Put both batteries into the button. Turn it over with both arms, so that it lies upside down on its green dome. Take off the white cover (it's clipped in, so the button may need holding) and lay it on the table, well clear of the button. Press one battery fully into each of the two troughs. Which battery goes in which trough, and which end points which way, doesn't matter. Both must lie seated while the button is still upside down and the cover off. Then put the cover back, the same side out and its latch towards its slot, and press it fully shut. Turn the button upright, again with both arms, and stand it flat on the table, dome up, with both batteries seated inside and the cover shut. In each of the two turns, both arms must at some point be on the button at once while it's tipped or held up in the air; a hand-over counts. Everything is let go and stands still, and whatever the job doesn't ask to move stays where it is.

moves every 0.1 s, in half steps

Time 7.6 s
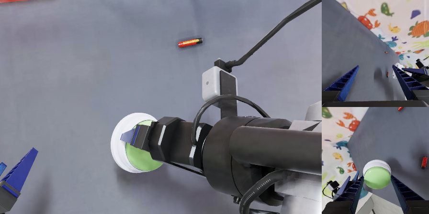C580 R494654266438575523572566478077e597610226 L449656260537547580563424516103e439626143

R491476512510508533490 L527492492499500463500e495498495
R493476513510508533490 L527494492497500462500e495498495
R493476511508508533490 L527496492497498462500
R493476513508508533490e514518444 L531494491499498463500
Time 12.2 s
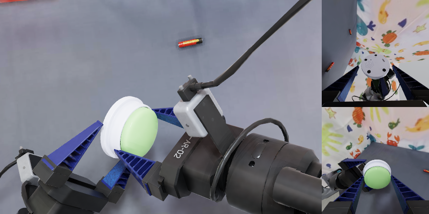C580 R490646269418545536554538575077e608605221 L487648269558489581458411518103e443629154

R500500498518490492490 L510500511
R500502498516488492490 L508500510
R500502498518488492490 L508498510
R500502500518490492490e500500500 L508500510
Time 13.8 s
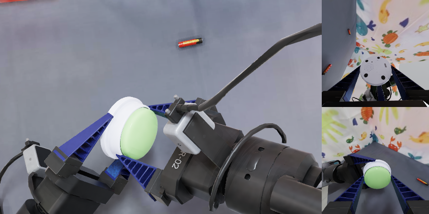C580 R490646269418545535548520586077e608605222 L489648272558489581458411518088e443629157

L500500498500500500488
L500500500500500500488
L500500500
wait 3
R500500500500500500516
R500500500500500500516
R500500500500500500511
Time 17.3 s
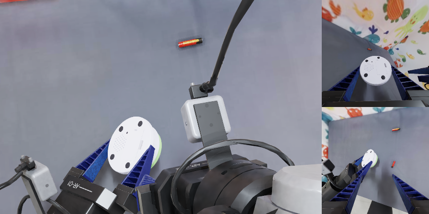C580 R506647257470591529595524520091e584606238 L489662267548521585570433477088e430623150

R483526512485518486500 L505512497514500534490
R477528509483518487500 L501520494517500531490e492496506
R486516505489510493500e477474525 L490512498511498513490e451480525
R497504503e501472521 L499506498505504505490e466486522
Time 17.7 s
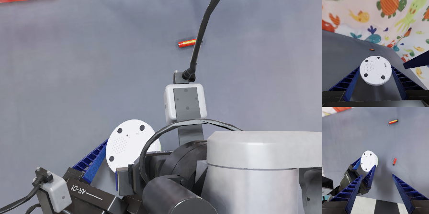C580 R503650258479595523598520509091e577603243 L490665266545521587580447471088e430623150

R503500505 L504498501
hold
hold
hold
R491512502493508494500 L500508500504498516490e546518474
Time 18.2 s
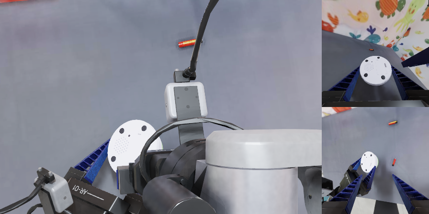C580 R503651258480595522598519508091e576601244 L490665266545521587581450470088e431623150

R484522506486516490500 L500516498509496529490e572526460
R480524507482516489500e457476522 L497520495509494529490
R483524510483518487500e461466525 L495520497511496532490
R484524515484518488500 L499522496511498532490
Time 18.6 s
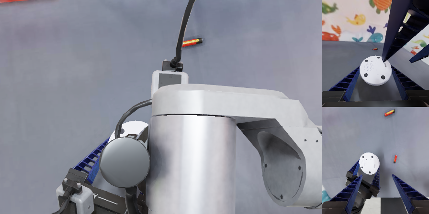C580 R499656260490599512599511494091e567597248 L490669266538523590591474468088e443627144

R479526509484516488500 L500524494509498531490
R481532510484518488500e452476511 L500528494511496532490
R482534508484518490500e456472512 L500532494509496529490
R493522511492510492500 L501524494504498517490
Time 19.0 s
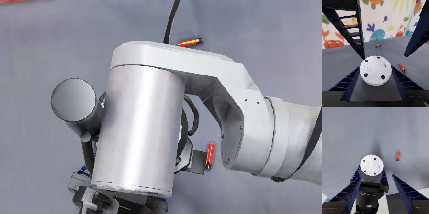C580 R495662261498600502598502481091e558594249 L490674265531524592595496469088e451628142

R497520503497504495500 L501516496
R498524501 L499514498
R498524500e497494503 L502514499
R502522499e500490506 L502512500
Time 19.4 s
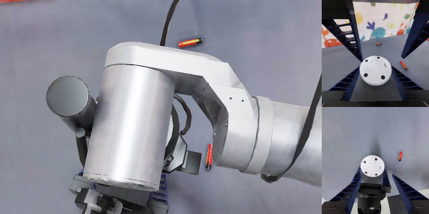C580 R494666261499600501598501480091e556594249 L490677265530524592595498470088e451629142

R503514505500502498500 L502510500
R501512502 L500508500501500502490
R498512500 L500506500
R498514500 L502508499
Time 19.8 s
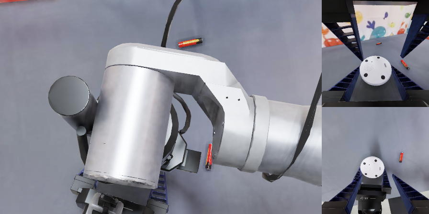C580 R494669262500600501598500479091e556593249 L490678265529524592595499470088e451629143

R500516498498500500500 L502508500
R500510498 L500504500
R500504498e499492504
Re499492504
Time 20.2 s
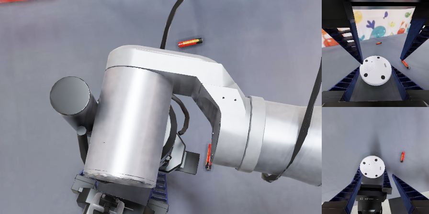C580 R494670261500600500598500479091e556593249 L490679265530524592595499470088e450629144

R503500503
hold
hold
hold
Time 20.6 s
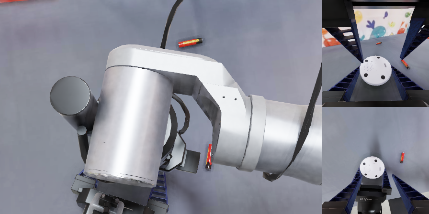C580 R494670262500600500598500479091e556593249 L490679265530524592595499470088e450629144

hold
R500512502500500500460 L502502499
R500522502500498500460
R500524500500498500460
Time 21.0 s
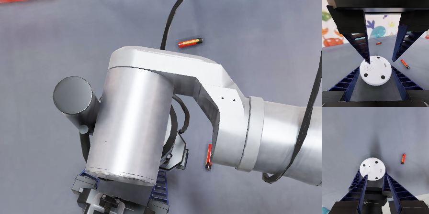C580 R494673262500600500598500480052e555594249 L490679265530524592595499470088e450629144

R500520500500500500478 L500504500
R500516502500500500491
R500510500
R500510500
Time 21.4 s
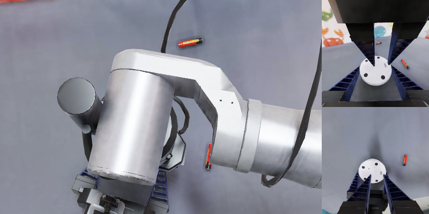C580 R494675262500600500598500479038e555595248 L490679265530524592595499470088e450629144

R498514500
R500514500
R500512500
R500508500
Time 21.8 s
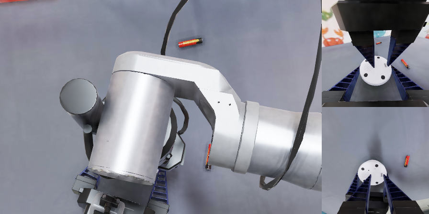C580 R494677262500600500598500479038e555595248 L490680265530524592595499470088e450629144

R500504498
hold
hold
R500502498500498500478
R500502498500498500478
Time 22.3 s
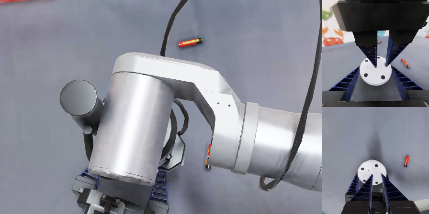C580 R494678262500600500598500480028e555596248 L490680265530524592595499470088e450629144

R498502500500500500488
R498500500500500500489
R498500500500500500489
R498500501500500500489
R498494501
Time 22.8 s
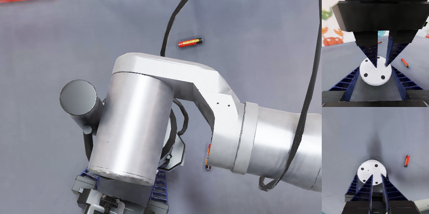C580 R494678262500600500598500480027e555595248 L490680264530524592595499470088e450629144

R500490502
R507474506
R513462507499500498490
R534466521500500494490 L496504499
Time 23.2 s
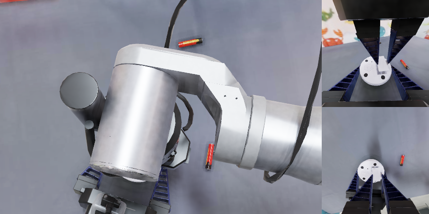C580 R497674263502600499598498480027e557594249 L491679265530524592595499469088e450629144

R551476534500500494490 L496504499
R553482534500500494490 L496504499
R551488534500500494490 L498502500
R555494534498500493490
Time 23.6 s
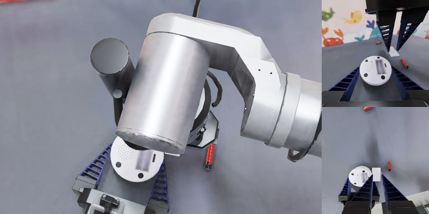C580 R508671270507600499598493481027e562591251 L490679265530524592595499470088e450629144

R557496537498502493490
R557496535500502494490
R561498536500502494490
R558500533498502493490
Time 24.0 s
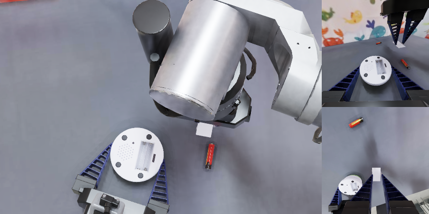C580 R520671277512599498597488480027e567589252 L490679265530524592595499470088e450629144

R552516530498502491490
R547532528498500491490
R544536523498500491490
R526522513
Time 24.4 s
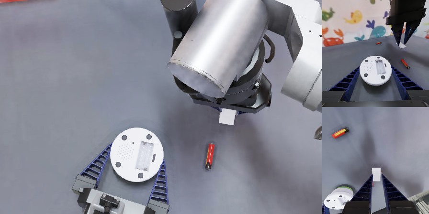C580 R529677282517598496597483481027e566590252 L490679265530524592595499470088e450629144

R513522507
R507528506499500498490
R510528502
R507522504
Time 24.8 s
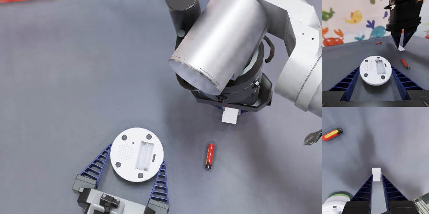C580 R531682283518598496596481481027e564592251 L490679265530524592595499470088e450629144

R507518504
R506514501
R504512501
R504512501499500498490
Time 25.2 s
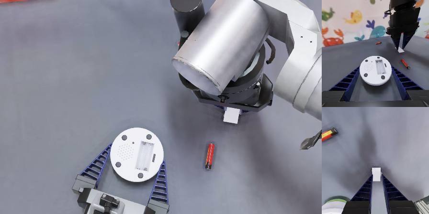C580 R532685284519598496596481481027e563593250 L490679265530524592595499470088e450629144

R504510501
R501508502
R501504504
hold
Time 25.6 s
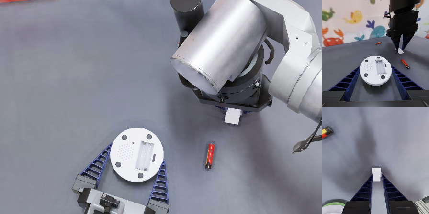C580 R533687284520598495596480481028e561593250 L490679265530524592595499470088e450629144

hold
hold
hold
R500502502502500500514
R500502502502500500508
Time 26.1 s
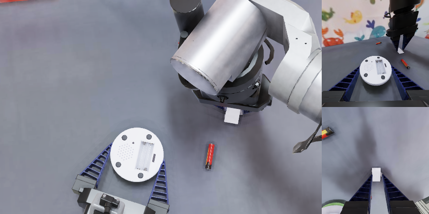C580 R533687284520598496596480481033e562593250 L490679265530524592595499470088e450629144

hold
hold
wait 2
R495478505503512505500
R489454510506524508500
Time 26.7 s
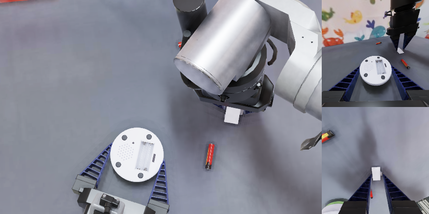C580 R533684285518598496595482474035e564593250 L490679265530524592595499470088e450629144

R485454519509530513500
R478470521511532515500
R479486526509532513500
R474494531509532513500
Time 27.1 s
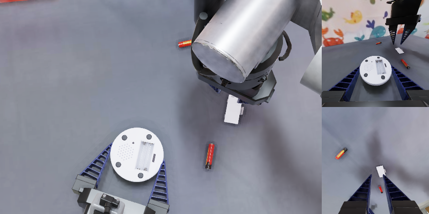C580 R529679290508600501587493451035e570591251 L490679265530524592595499470088e450629144

R475498535511534515500
R475498533511534515500
R477498533509534513500
R473496532509532513500
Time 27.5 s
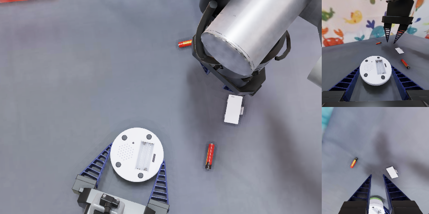C580 R523679297499600507572506431035e571592251 L490679265530524592595499470088e450629144

R475498533509534513500
R475498533511534515500
R475498533511532515500
R476498531509532513500e496518491
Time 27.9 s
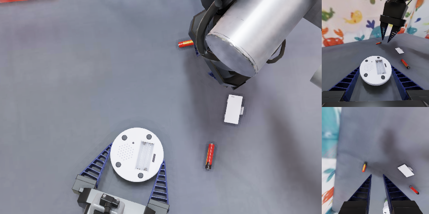C580 R519679304493598517552518416035e571594250 L490679265530524592595499470088e450629144

R483496518504518507500e494514492
R484498513504516509500
R486498521506522508500
R485498519506520508500
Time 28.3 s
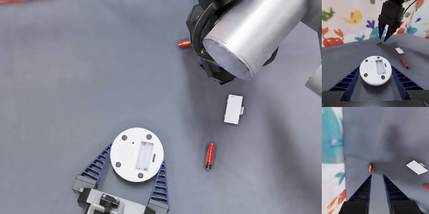C580 R516679307490597522538524411035e570596249 L490679265530524592595499470088e450629144

R489496512503512505500
R494498509501510504500
R491498512503510505500
R490496514505510505500
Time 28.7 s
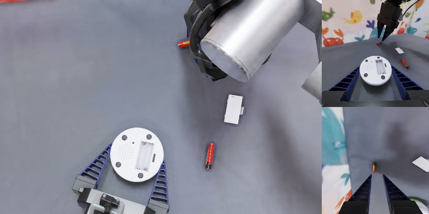C580 R514679310489596525530527409035e570596248 L490679265530524592595499470088e450629144

R491498510503512505500
R489498510503512505500
R489498510503510505500
R494498507501506502500
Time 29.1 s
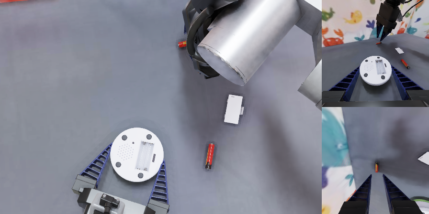C580 R512679312488595528523530407035e569597248 L490679265530524592595499470088e450629144

R497498503
hold
R500496502
R500496502
R500496502
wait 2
R500512506500500500483
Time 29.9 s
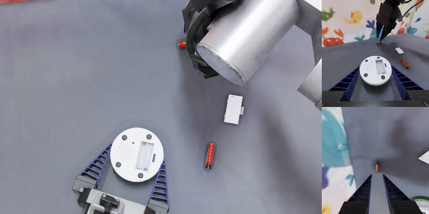C580 R512679312488595528522530407031e569597248 L490679265530524592595499470088e450629144

R500524508500500500483
R501528504498502500491
R501522504
R501518504
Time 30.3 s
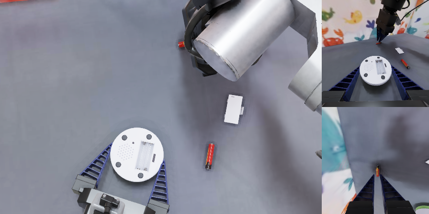C580 R512684314488595528521530407019e565598247 L490679265530524592595499470088e450629144

R501514502
R500514500
R500514502
R500514502
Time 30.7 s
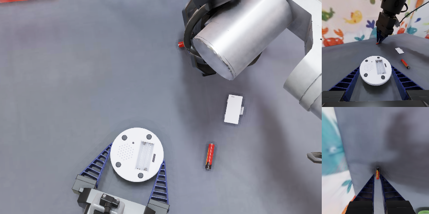C580 R513686314488595528521530407019e563598247 L490679265530524592595499470088e450629144

R501510502
R500506500
R500504498
R499504496
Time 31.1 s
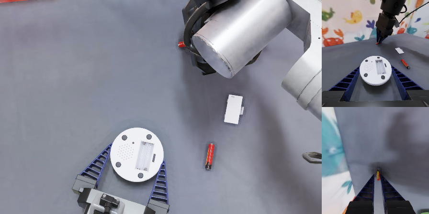C580 R512687315488595528521530407019e562598247 L490679265530524592595499470088e450629144

R499504496
R501504496
R499504496
R501504496
R501504496
R501504496
R500504498
R500504498
R501504496
R501504496
R501504496
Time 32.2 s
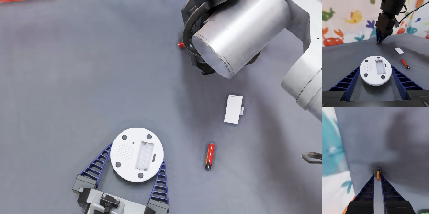C580 R512687315488595528521530407019e562598247 L490679265530524592595499470088e450629144

R501504496498500500488
R501504496498500500488
R502502500500500500495
hold
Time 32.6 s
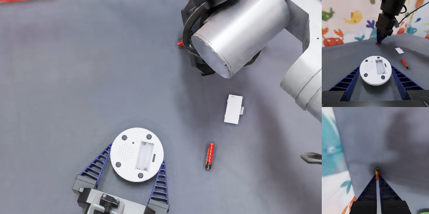C580 R512687315488595528521530407009e562598248 L490679265530524592595499470088e450629144

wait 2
R500466492497490497500
R498432485495478495500
R487422486497470497500
R481432479497466497500
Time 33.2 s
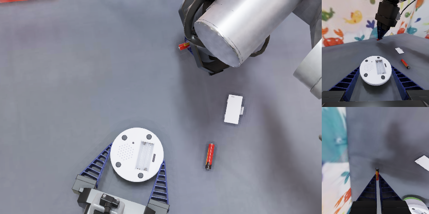C580 R512677310487597521538524411009e566595249 L490679265530524592595499470088e450629144

R480454464497466495500
R476470455497466495500
R475486442495464495500
R478492439496464493500
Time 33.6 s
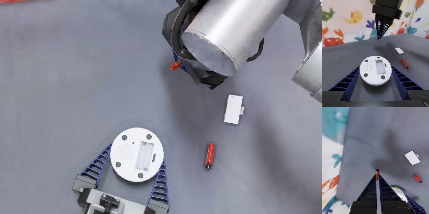C580 R508672299487598514560519422009e567593250 L490679265530524592595499470088e450629144

R477494436494464492500
R475496436493464494500
R472494437495464495500e485512494
R473494435495464495500e483512494
